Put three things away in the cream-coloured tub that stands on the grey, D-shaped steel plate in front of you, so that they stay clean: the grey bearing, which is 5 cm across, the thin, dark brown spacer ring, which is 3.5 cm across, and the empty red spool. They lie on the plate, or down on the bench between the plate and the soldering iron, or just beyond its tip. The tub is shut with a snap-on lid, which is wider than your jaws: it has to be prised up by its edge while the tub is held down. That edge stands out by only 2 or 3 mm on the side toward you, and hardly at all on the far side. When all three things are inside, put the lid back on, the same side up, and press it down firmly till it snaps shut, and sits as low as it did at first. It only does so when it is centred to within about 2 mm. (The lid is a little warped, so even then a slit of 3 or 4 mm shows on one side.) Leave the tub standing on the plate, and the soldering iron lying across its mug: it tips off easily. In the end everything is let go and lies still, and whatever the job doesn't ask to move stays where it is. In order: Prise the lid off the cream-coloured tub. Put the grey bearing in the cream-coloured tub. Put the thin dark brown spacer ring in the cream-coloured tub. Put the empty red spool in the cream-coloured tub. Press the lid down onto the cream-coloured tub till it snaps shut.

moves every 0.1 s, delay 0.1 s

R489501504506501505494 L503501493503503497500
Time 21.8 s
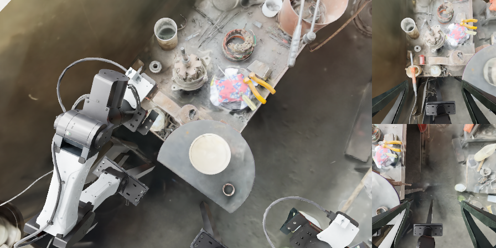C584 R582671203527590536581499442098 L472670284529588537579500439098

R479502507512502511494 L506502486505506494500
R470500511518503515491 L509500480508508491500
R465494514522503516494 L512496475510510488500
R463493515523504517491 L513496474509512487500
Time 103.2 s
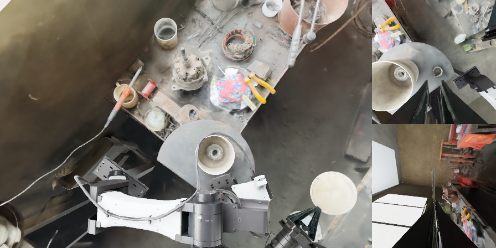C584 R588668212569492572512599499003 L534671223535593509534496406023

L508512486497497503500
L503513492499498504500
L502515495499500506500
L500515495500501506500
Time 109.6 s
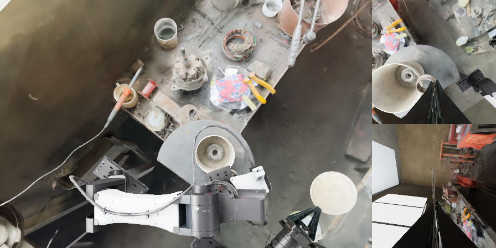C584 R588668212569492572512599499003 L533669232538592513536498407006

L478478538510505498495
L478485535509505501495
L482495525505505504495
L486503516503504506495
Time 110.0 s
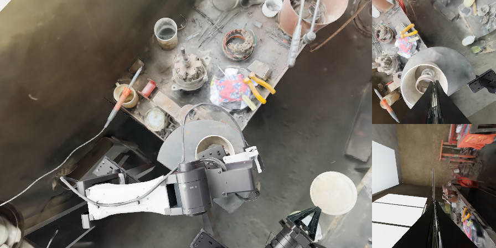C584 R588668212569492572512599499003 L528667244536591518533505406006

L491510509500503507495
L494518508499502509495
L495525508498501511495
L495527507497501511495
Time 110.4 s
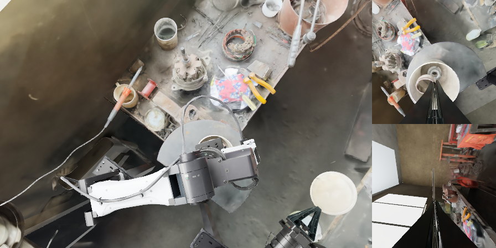C584 R588668212569492572512599499003 L526671248529594518531509405006

L495526507497501511495
L495523506497501510495
L495515505498501507495
L495512504498501505495
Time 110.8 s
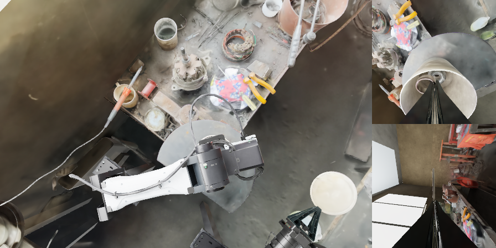C584 R588668212569492572512599499003 L526681250518597515529509405006

L495510504499501503495
L496510504499500503495
L498506504
L499504504
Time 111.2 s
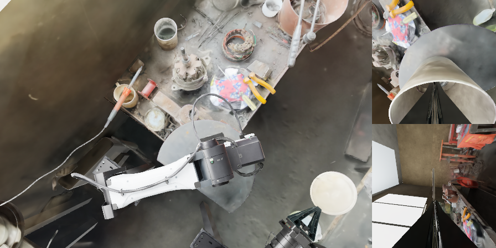C584 R588668212569492572512599499003 L525685251512598513528509405005

L499506504
L498506504
L497504504
L496504504
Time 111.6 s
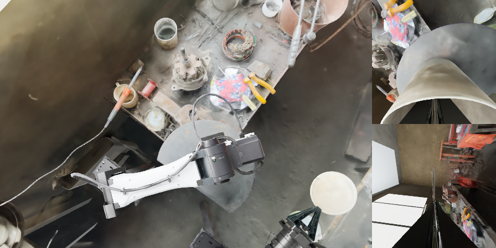C584 R588668212569492572512599499003 L525688251512598513528509405005

L496504504
L496504504
L496504504
L497504504
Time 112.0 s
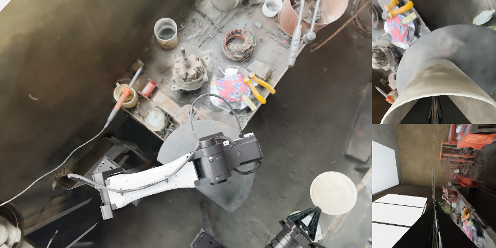C584 R588668212569492572512599499003 L525688251514598513528509404005

L496504504
L496504504
L496504504
L496504504
L497504504500500502514
L496504504500500502511
L497503504500500501507
L498501503
L498501502
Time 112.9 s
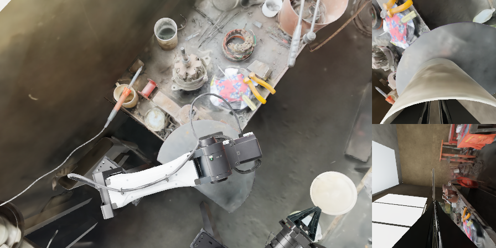C584 R588668212569492572512599499003 L525688251513598513528509404016

L498501502
L499482498502500495500
L499463493503499489500
L500444490505499483500
L500426487507499477500
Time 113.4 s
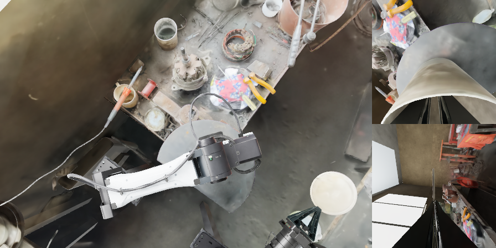C584 R588668212569492572512599499003 L525687251515598513528508404016

L496424491508501477500
L490431497508502479500
L483456513507505488500
L477477525506509496500
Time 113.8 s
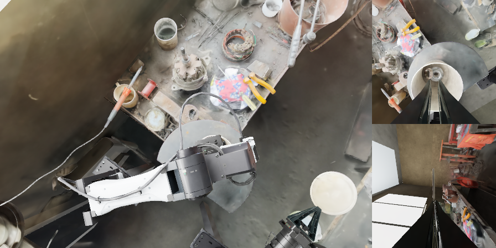C584 R588668212569492572512599499003 L525670250533593518528508404016

L473488534506512500500
L480490520505511500500
L480492516505514500500
L479493519505515501500
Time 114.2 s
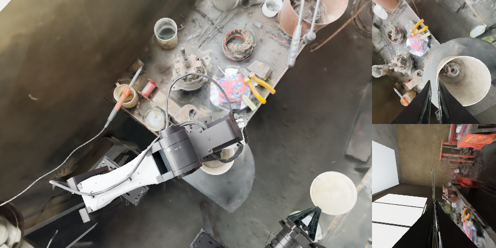C584 R588668212569492572512599499003 L519669261532593520522513403016

L475495528505515501500
L482492518505513500500
L483494517505514500504
L483495521505515501500
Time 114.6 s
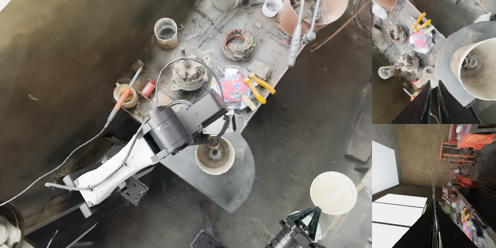C584 R588668212569492572512599499003 L513672271529594519512516402016

L479498529505515502500
L486497520505514501500
L488501520504515502500
L487505523504515503500
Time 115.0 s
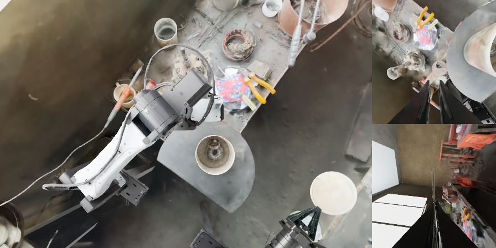C584 R588668212569492572512599499003 L506672280527594519502520402019

L484509530504515504500
L490506521504513503500
L490508520502514504500
L488509523502514504500
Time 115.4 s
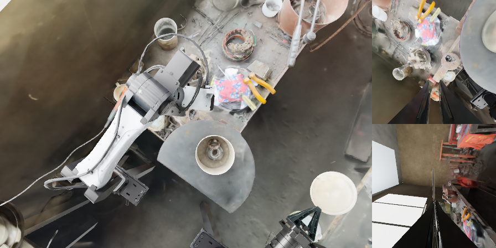C584 R588668212569492572512599499003 L500676290524595519490522403019

L484512530502514505500
L490505521502511503500
L492504521502512503500
L491503525503512503500
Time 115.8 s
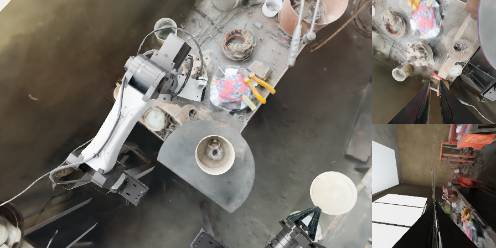C584 R588668212569492572512599499003 L495683298518597515479519404019

L485508530502513505500
L489505522502511504500
L489506522502511504500
L488506525503511505500
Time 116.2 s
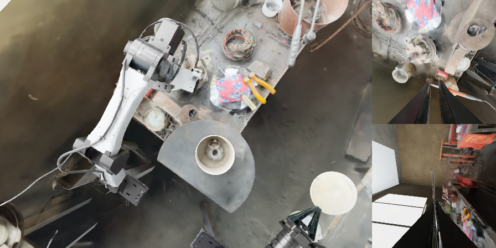C584 R588668212569492572512599499003 L490689307514598512469516406019

L484510530503512507500
L487507523503510506500
L487509521503511507500
L485510523503512507500
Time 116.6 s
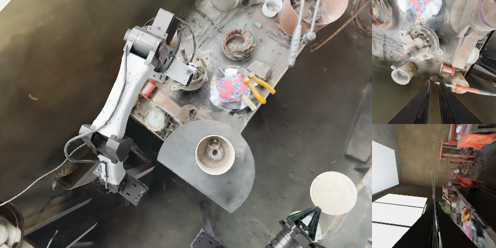C584 R588668212569492572512599499003 L486696315509599509459512409019

L484512524503511507500
L484519519500508506500
L487518513499506504500
L489518507498504503500
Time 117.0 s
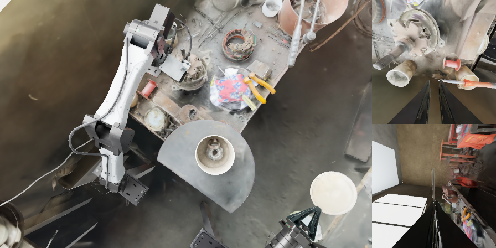C584 R588668212569492572512599499003 L481703321503600507451508413019

L493513503498502503500
L495512500498501502500
L496511499498501502500
L495510498
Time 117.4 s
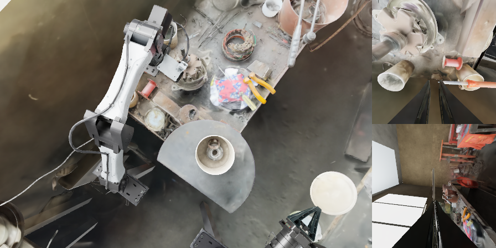C584 R588668212569492572512599499003 L478708321501600504449504414019

L495507499499501501500
L496505499499500501500
L497503500499500501500
L497503500
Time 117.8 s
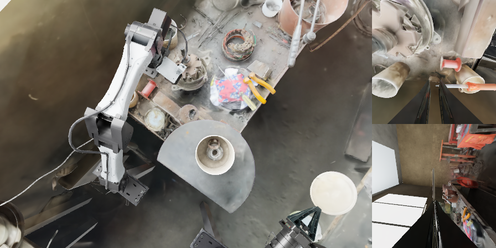C584 R588668212569492572512599499003 L477712321499600501449501414019

L497506500499500501500
L497504500
L498501501
hold
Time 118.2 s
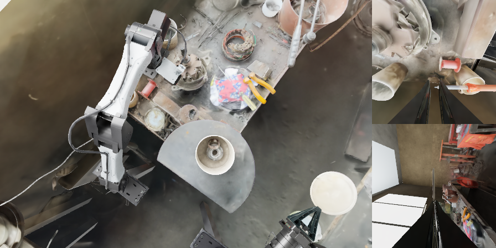C584 R588668212569492572512599499003 L476714320499600500449499414019

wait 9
L501498501
L501498501
L501498501
L501498501
L501498501
hold
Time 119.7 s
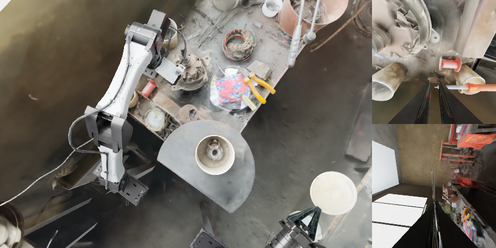C584 R588668212569492572512599499003 L476714320498600500449499414019

hold
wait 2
L499513497499501500505
L497526494499501499505
L492537488
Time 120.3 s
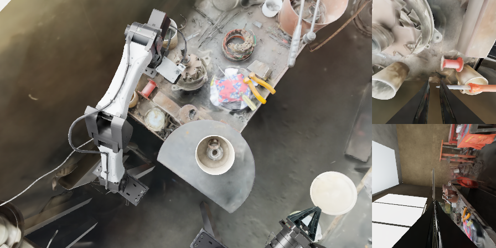C584 R588668212569492572512599499003 L476716322499600501448501414023

L488532483
L491512487
L492502489
L493499491503501498500
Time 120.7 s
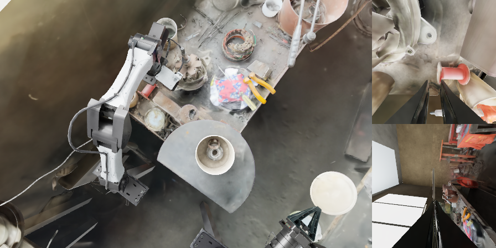C584 R588668212569492572512599499003 L473730318497600496448495414024

L492501490502501498500
L493499491
L495498493
L498497495503500498500
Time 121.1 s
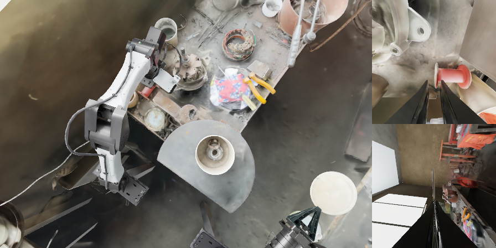C584 R588668212569492572512599499003 L471734317497600497448496415024

L498497494502500498500
L498495494
L498495495
L499497496502500498500
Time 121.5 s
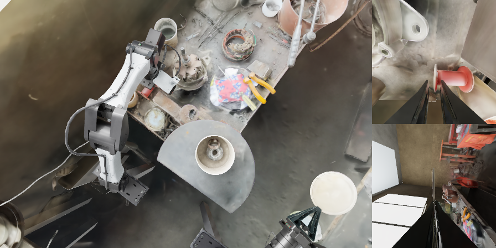C584 R588668212569492572512599499003 L471736317497600497448496415024

L499499495
L499499494
L498499494
L498499494
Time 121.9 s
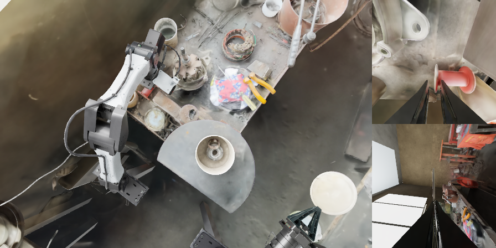C584 R588668212569492572512599499003 L471736317498600498448497415024

L499498494
L499499494
L499499494
L499499494
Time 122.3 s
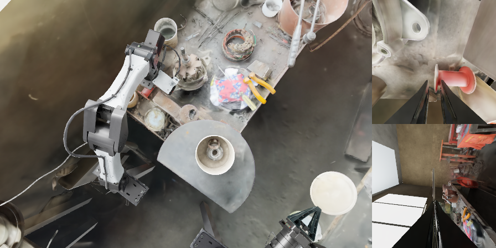C584 R588668212569492572512599499003 L471736317498600499448499415024

L499499495
L499499497
L499499498
hold
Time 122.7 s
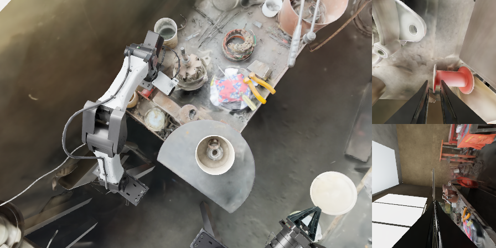C584 R588668212569492572512599499003 L471736316499600499448499415024

hold
hold
L500499500501500500483
L500499500501500500483
L500499500500500500494
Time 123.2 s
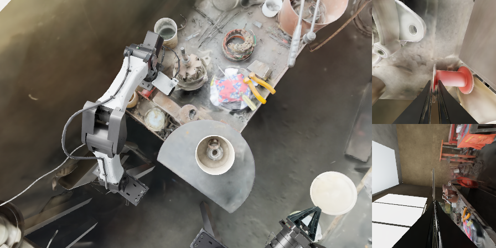C584 R588668212569492572512599499003 L471736316500600499448499414009

hold
hold
hold
L500499501501500500495
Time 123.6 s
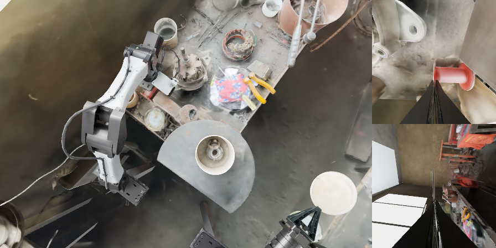C584 R588668212569492572512599499003 L471736316500600499448499414005

L500499501501500500495
hold
hold
hold
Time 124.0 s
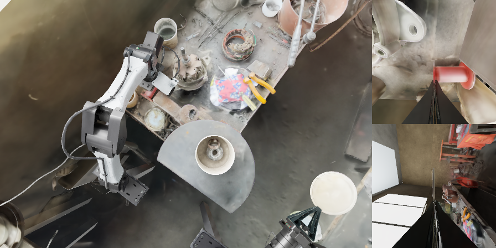C584 R588668212569492572512599499003 L471736316500600499448499414002

L502491502
L505483503
L510469507
L515459512
L520452520505500499498
L523453519504500499498
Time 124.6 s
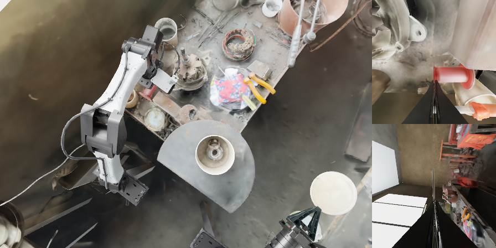C584 R588668212569492572512599499003 L471726316499600497448497414002

L523454516506500498498
L521457514507499497498
L518453508510499496498
L518447506513499495498
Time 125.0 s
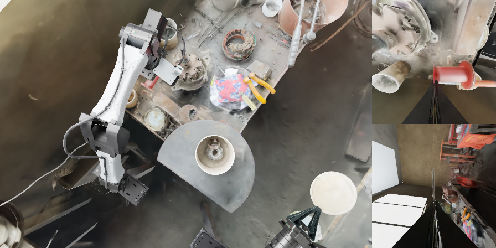C584 R588668212569492572512599499003 L476707319502600505447505415002

L520444496514501493498
L522435489517503490498
L526433477517506487498
L530435468516509485498
